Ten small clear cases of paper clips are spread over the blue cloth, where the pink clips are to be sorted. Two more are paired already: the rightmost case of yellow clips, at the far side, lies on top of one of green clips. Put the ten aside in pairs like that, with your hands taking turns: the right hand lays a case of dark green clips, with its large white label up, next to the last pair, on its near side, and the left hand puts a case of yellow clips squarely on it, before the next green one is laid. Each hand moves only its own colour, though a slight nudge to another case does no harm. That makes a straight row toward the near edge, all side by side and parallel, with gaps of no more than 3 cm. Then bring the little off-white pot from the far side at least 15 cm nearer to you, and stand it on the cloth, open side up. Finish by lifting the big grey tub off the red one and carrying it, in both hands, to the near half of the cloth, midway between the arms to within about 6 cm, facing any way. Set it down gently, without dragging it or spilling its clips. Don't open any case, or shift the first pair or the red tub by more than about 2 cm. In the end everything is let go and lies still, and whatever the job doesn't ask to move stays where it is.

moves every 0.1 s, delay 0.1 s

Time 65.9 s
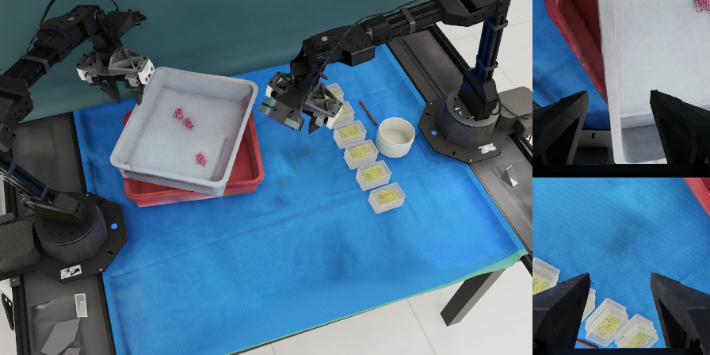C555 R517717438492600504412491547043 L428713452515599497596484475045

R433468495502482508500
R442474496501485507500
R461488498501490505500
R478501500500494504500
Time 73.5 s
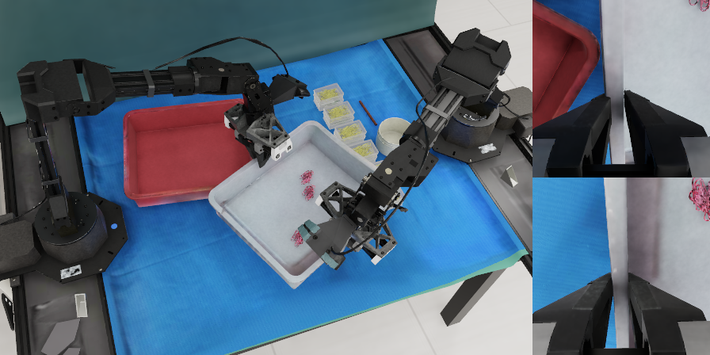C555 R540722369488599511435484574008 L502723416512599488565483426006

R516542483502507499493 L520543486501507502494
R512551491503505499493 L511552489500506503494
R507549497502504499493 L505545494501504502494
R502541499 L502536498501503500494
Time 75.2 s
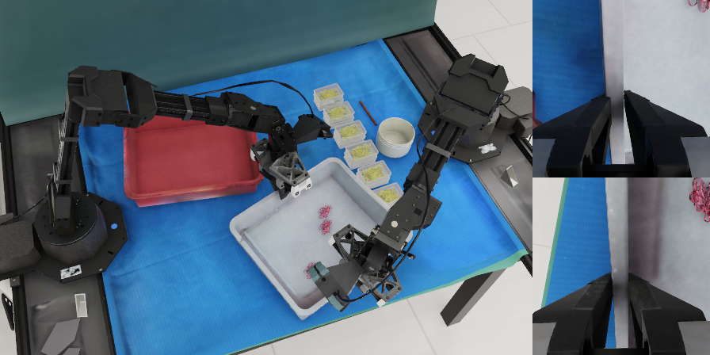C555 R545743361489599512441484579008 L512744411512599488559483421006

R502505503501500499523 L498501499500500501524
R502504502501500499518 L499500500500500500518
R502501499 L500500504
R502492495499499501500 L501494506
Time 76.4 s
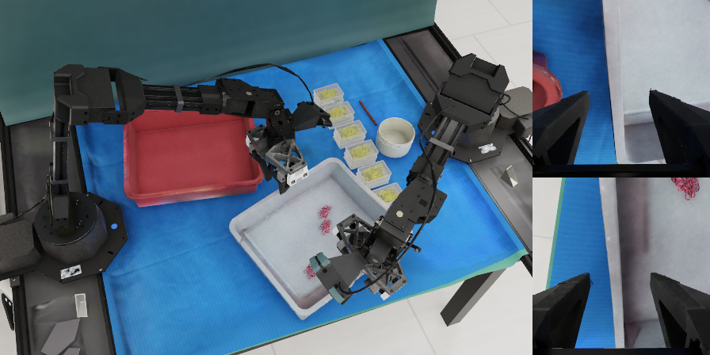C555 R546732361491598516443482580043 L508732411507599487558485420043

R503482494498498502500 L503483508501498497500
R503485494497498502500 L504486507501498497500
R502486494497498502500 L504487506501499497500
R502487494497498502500 L504488506501498496500
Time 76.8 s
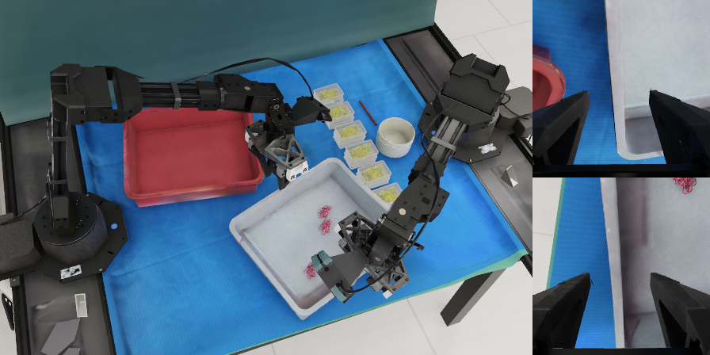C555 R546730361492598516443482580043 L508729411507599487558485420043

R502487494497498502500 L504488506501498496500
R502489495498498501500 L503490505501499497500
R501494497 L502494504
R500497499 L501497501
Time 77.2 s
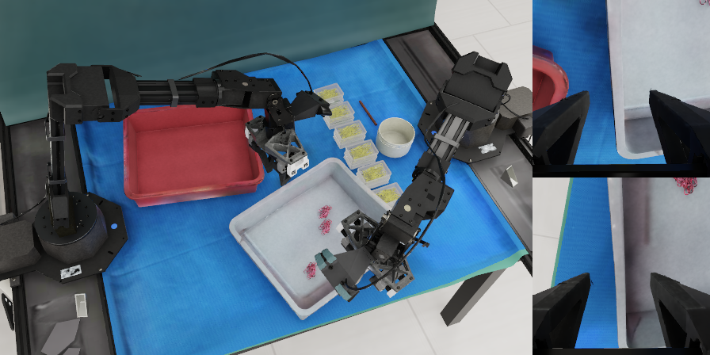C555 R547728360490598514442483579043 L509727412509599487558484420043

hold
hold
hold
hold
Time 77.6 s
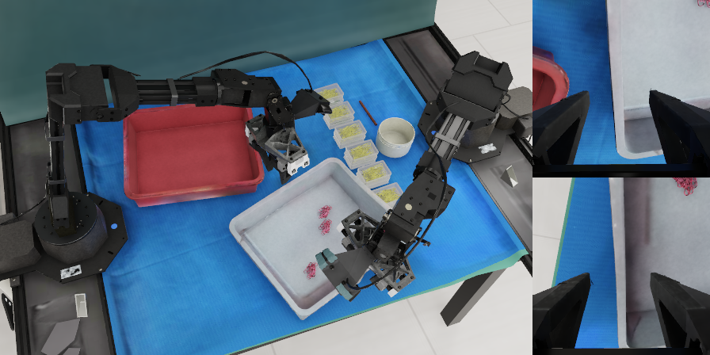C555 R547727360490599514441483579043 L509726413510599488558484420043

hold
hold
hold
hold
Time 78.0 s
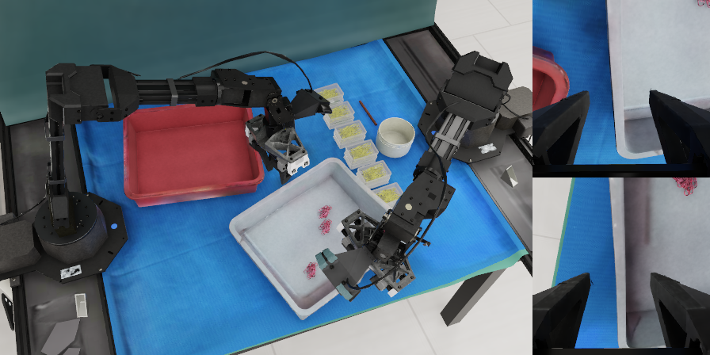C555 R547727360490599514441483579043 L509726413510599488558484420043

hold
hold
hold
hold
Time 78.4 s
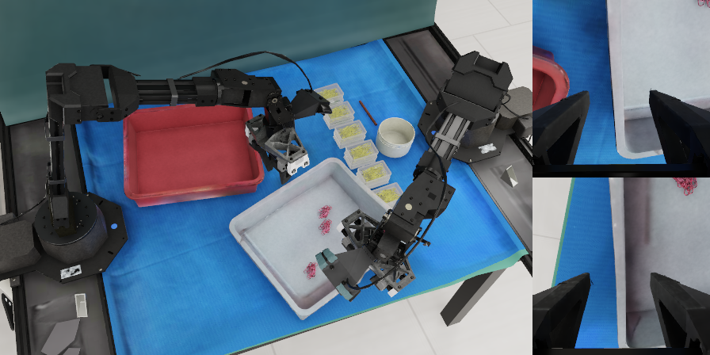C555 R547727360490599514441483579043 L509726413510599488558484420043

hold
hold
hold
hold
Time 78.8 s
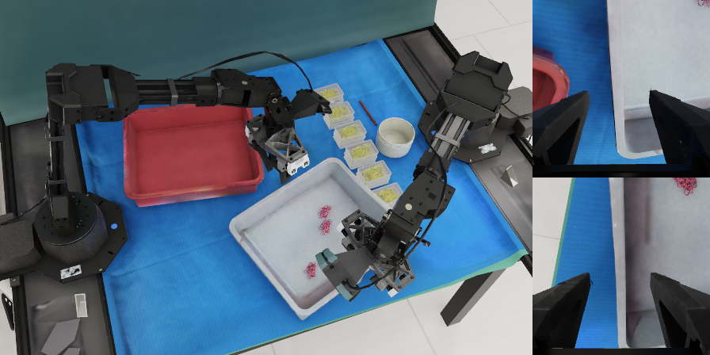C555 R547727360490599514441483579043 L509726413510599488558484420043

done
